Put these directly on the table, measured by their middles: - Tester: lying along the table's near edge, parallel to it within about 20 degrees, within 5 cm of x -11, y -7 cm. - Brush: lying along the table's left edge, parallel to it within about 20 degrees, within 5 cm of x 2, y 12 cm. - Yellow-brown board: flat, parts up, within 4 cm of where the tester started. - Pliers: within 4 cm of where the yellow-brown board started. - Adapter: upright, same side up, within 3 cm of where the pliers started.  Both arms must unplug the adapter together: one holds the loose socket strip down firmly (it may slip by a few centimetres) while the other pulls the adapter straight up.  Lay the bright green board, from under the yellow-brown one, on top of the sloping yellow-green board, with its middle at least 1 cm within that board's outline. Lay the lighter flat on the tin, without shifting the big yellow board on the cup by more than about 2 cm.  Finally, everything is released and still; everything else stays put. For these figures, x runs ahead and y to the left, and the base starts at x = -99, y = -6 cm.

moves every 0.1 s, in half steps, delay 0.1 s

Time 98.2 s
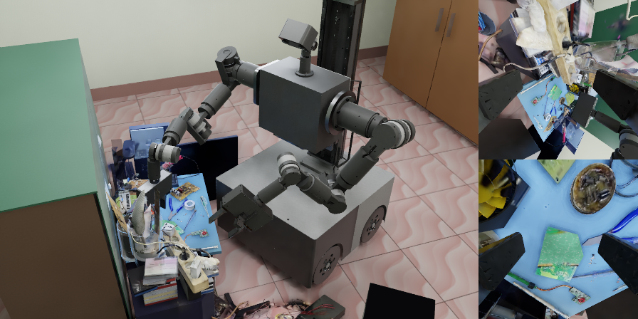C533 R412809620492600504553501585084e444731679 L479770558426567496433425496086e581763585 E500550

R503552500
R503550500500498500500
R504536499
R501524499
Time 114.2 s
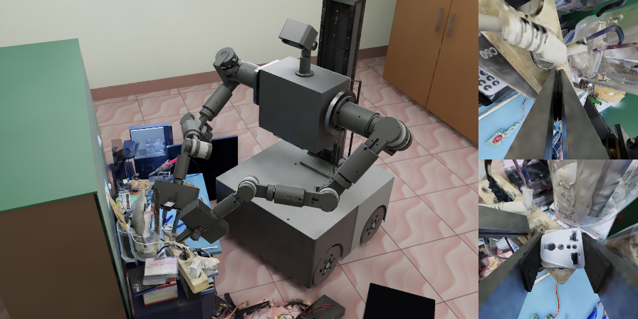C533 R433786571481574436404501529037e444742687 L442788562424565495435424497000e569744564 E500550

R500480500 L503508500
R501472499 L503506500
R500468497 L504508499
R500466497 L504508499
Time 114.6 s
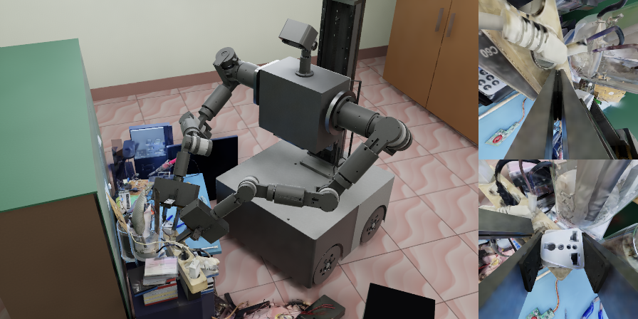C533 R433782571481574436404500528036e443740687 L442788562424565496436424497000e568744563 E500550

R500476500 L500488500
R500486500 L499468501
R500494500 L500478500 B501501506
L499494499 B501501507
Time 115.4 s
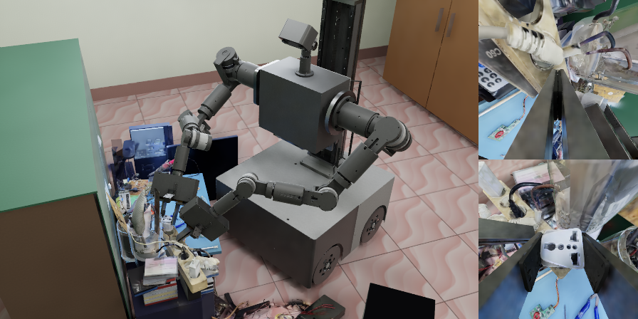C533 R433777571481574435404500529036e442739687 L443786562426567496433425497000e568742562 E500550

hold
R497502531500504500490 L507480499
R495502561500508500490 L516456499
R491502596501514501490 L541460493500500500540
R486504623501518501490 L567472491500500500540
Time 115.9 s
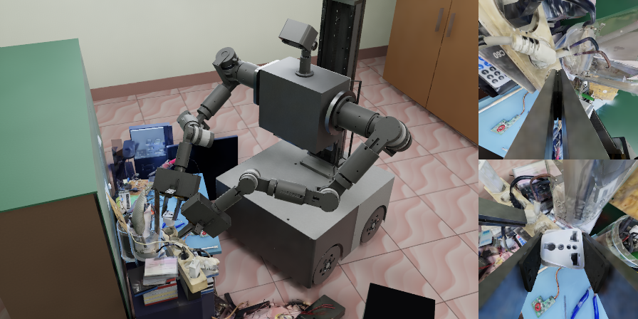C533 R434777580479574436405501532036e440743692 L446780561425566496434425497009e570743560 E500550

R489520631500520500490e503564592 L574476492500500500540
R486534631500522500490e516566596 L575480488500500500540
R489558626501520499490 L576480487500500500532e551536489
R486568617501520501490 L576478489499500499511e548536498
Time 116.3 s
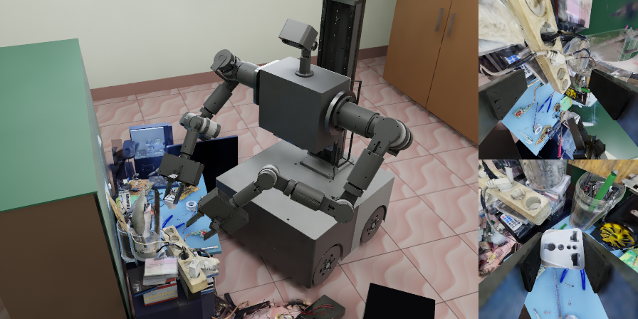C533 R431781607469574440411501546036e441754712 L461774559425566496434425497079e581748554 E500550

R490582616503520500490 L569484491
R490584613501520499490 L562482492
R491574602500518500490e549526604 L545490492
R494566588501514501490e549520590 L528494495
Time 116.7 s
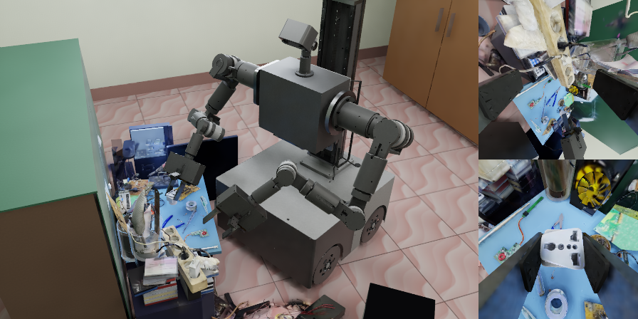C533 R428797631460574446420501560036e446762735 L475770557425566495434425497086e590753552 E500550

R498564561503510500490 L514498497e507512510
R498560538501506499490 Le498512516
R500550520
R500540508
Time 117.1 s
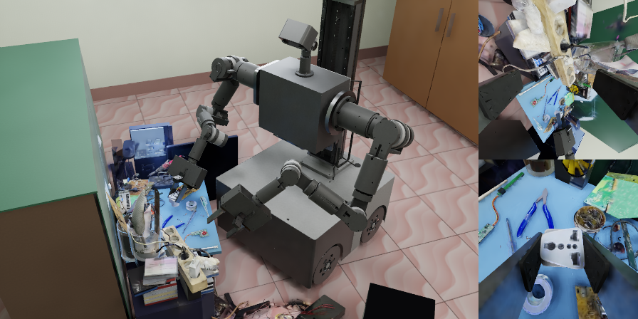C533 R428810642457574448424501564036e454764748 L478769557426567496433425497086e591755553 E500550

R500526503e517508503
R500518500e517508500
R501512499
R500506500
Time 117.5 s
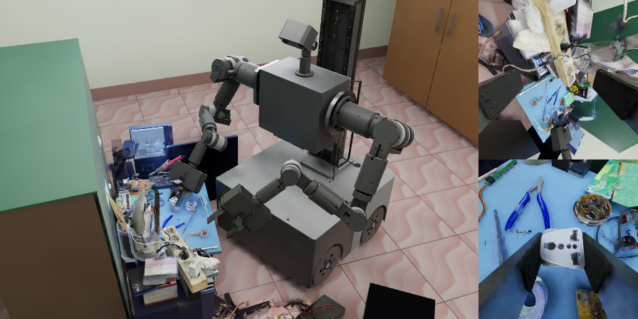C533 R427815643457574449424500565036e456765750 L478769557426567496433425497086e591755553 E500550

R500504500500500500520
R500502500500500500520
R500502500500500500514
hold
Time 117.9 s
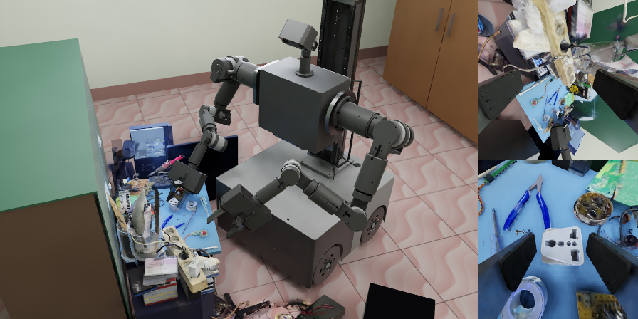C533 R427815643457574449424500565056e456765750 L478769557426567496433425497086e591755553 E500550

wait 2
R507474507
R513450516
R511422494493502507500
R509400469487502513500
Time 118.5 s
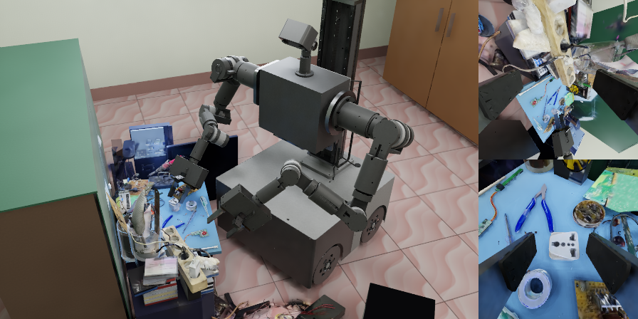C533 R429808644456573448424500565056e456765749 L478769557426567496433425497086e591755553 E500550

R495404438480500517500
R481412412474500522500e522522439
R466430399473502524470e520518435
R456446392474502522470
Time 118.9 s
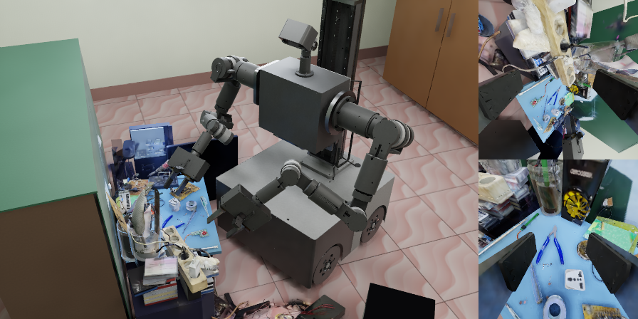C533 R427788629446557438424500565046e458768740 L478769557426567496433425497086e591755553 E500550

R447456389474500522490
R442462389474500522500
R453472409479500518500
R460478428484500515500
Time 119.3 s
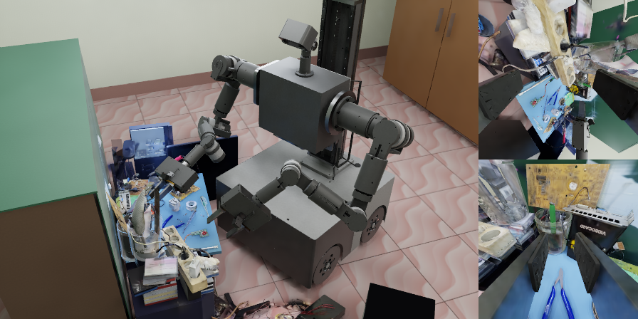C533 R414779607437535430426500567028e457768727 L478769557426567496433425497086e591755553 E500550

R474484450490500510500
R485490470494500506500e506500477
R493494484e509502489
hold
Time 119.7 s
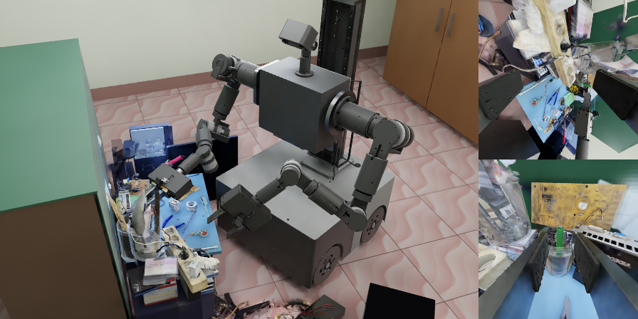C533 R409776597436526428425500567027e456767720 L478769557426567496433425497086e591755553 E500550

hold
hold
R486508483
R471514464
R471512467
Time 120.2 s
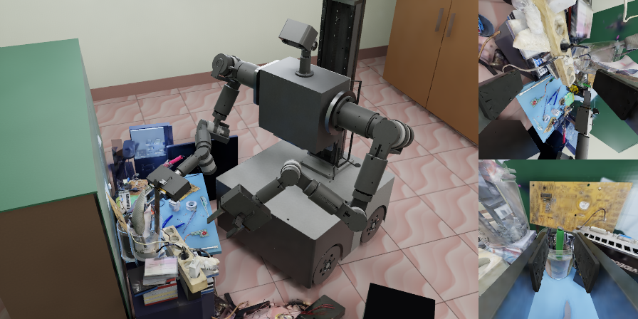C533 R407778594435526428426500567027e456766717 L478769557426567496433425497086e591755553 E500550

R478506474
R486504483
R492504489
R494504491
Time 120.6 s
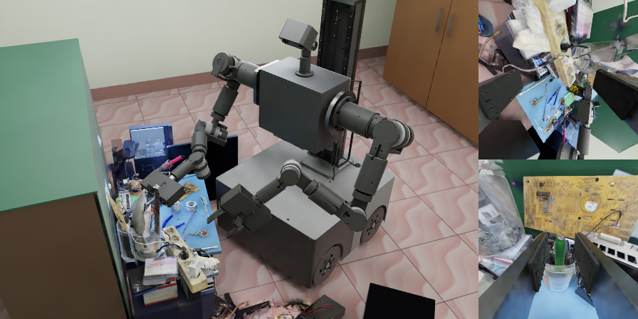C533 R403779589435526428426500567027e454764713 L478769557426567496433425497086e591755553 E500550

R496502493
R499500496499498499473
R500500500499500499473
R499502501500500500490
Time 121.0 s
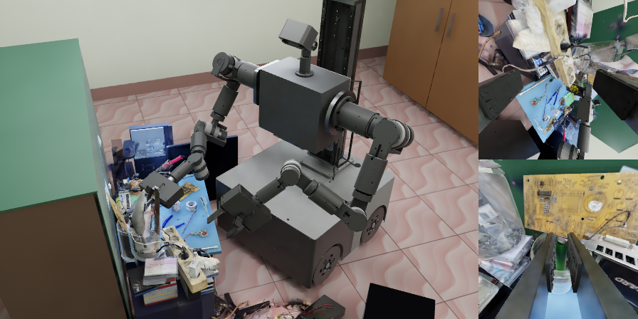C533 R402779588436526427425500566011e454764712 L478769557426567496433425497086e591755553 E500550

R500502500500500500490
R501500499500500500490
R500480500
R499460501
R500450500
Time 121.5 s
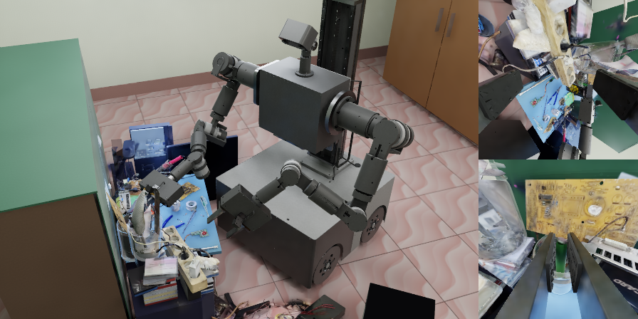C533 R403776588436526427425501566011e453764711 L478769557426567496433425497086e591755553 E500550

R500448500
R500452500
R499458501
R500478500
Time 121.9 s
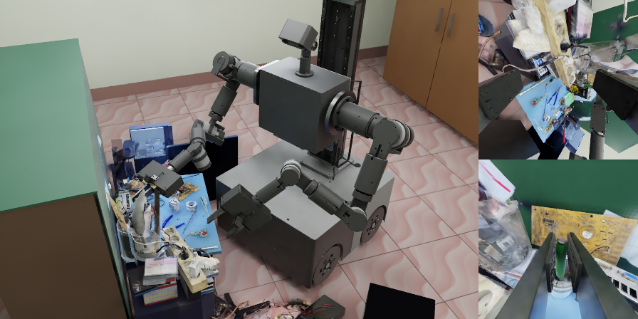C533 R403765588436526427425501566011e451762710 L478769557426567496433425497086e591755553 E500550

R499496499
hold
hold
hold
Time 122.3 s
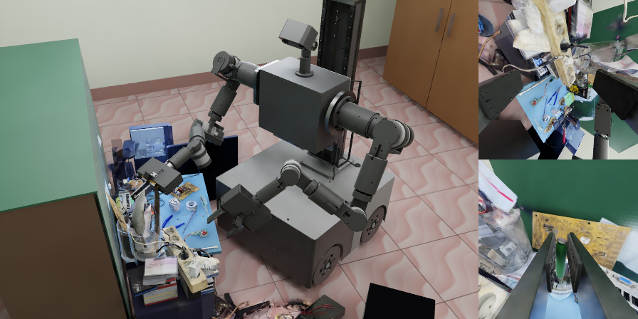C533 R402763588436525427425501566011e451762710 L478769557426567496433425497086e591755553 E500550

hold
R520500523
R538498544
R539514568493520482490
R536528588486538463490
R519540577483544455490
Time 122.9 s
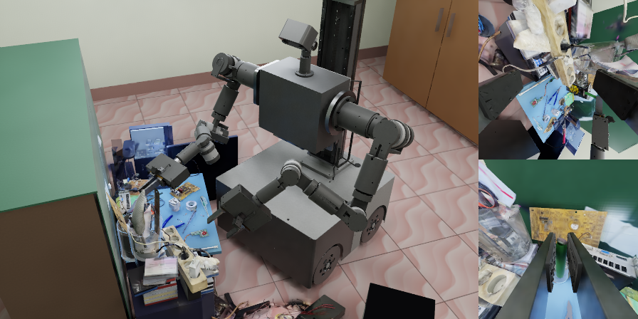C533 R409765599432529433433510573011e457766713 L478769557426567496433425497086e591755553 E500550

R499542559482548450490
R495544552482550450490
R494542548481550449490
R494542548481550449490
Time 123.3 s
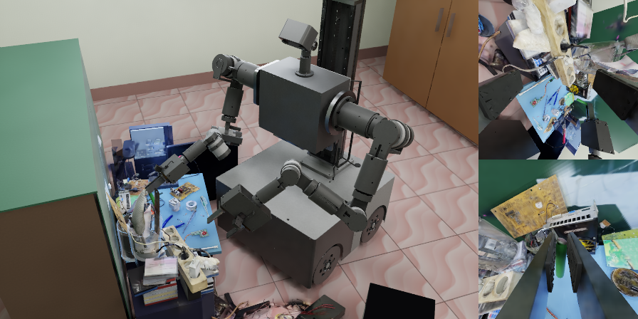C533 R409774613425548455473540587011e470769707 L478769557426567496433425497086e591755553 E500550

R494540548481550449490e499486462
R494540548481550449490e481482466
R494540548482548450490
R495542547482548450490
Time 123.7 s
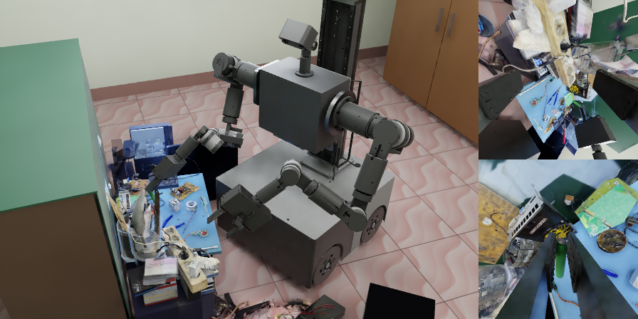C533 R407783624435571473525554581011e471766699 L478769557426567496433425497086e591755553 E500550

R495542547481550449490
R495542547481550449490e460486491
R494542545481550449490e449490505
R491544542482550450490
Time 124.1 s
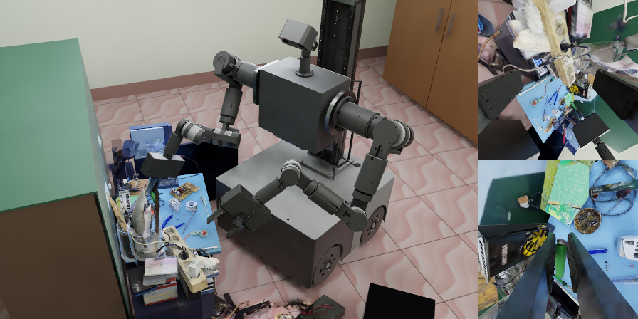C533 R407791632455587481567547558011e468763694 L478769557426567496433425497086e591755553 E500550

R494546540481550452490
R498552533481548452490
R497556528482548450490e464500521
R496558521486536463490e469506531
